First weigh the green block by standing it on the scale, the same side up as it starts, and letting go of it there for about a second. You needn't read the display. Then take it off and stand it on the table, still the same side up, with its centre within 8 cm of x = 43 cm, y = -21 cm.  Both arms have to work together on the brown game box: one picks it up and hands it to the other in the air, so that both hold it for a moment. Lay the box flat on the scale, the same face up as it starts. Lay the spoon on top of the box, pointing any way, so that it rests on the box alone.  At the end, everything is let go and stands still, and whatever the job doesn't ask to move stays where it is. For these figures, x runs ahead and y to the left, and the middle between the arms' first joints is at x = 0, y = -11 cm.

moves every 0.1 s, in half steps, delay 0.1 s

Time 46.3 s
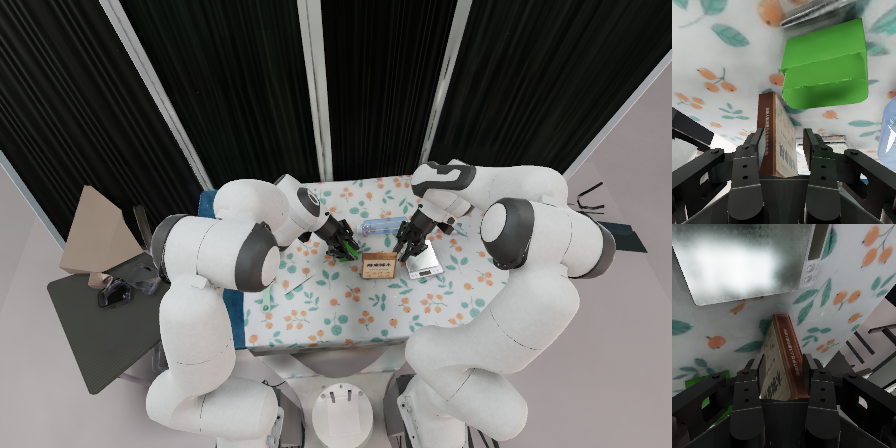C559 R546772388450571451531462413034e589643333 L511772391564570469531514594035e449643329

L473496486506500500500
L483496489
L494498494
hold
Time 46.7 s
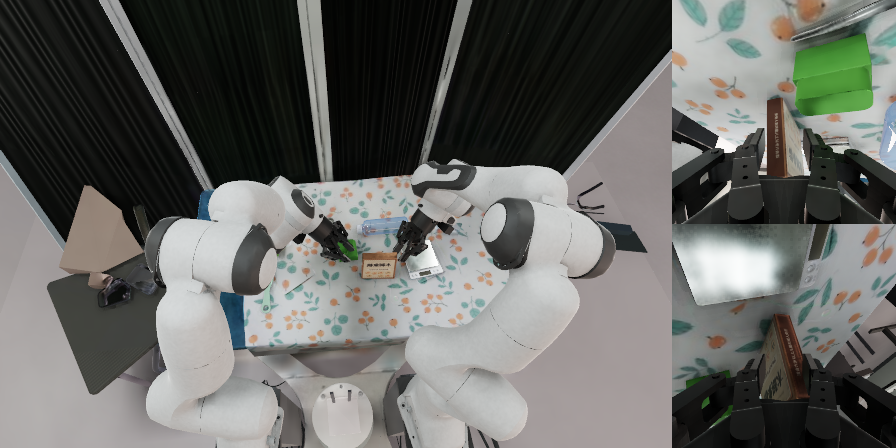C559 R546772388450571451531462413034e589643333 L507771389564571470531512594035e448641327

L506504502
L506506504
L504506506
L500506506
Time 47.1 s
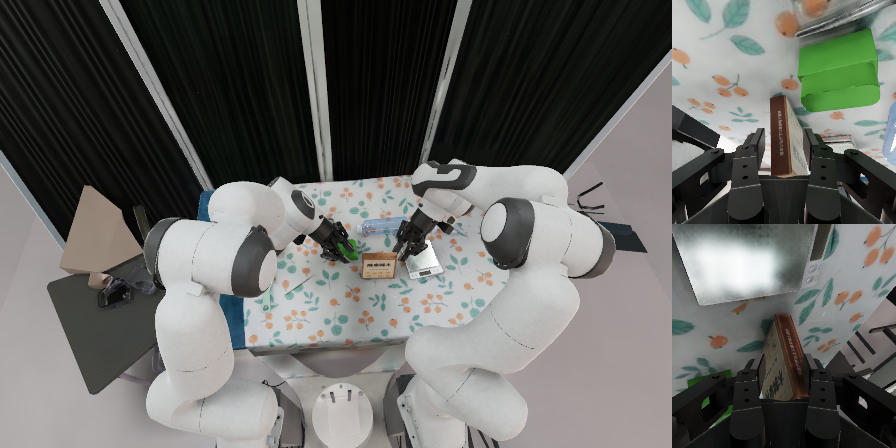C559 R546772388449571451531462413034e589643333 L508770388564571470531511594035e448640326

L500506506
L500506506
L500506504
L502504502
